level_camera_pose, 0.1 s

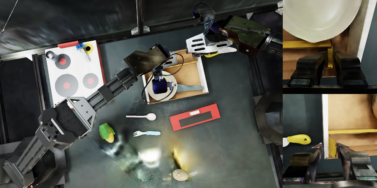R 212 699 203, -7 100 -2, -98 -7 -19, 24. L 44 745 172, -2 100 7, -98 0 -19, 7. Camera 767, 0 100 7, 100 0 0
R553675301493600498402493481024 L511686293498600507402500481007

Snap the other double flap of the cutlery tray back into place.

R554675301493600498402493482023 L511687293498600507402500481000
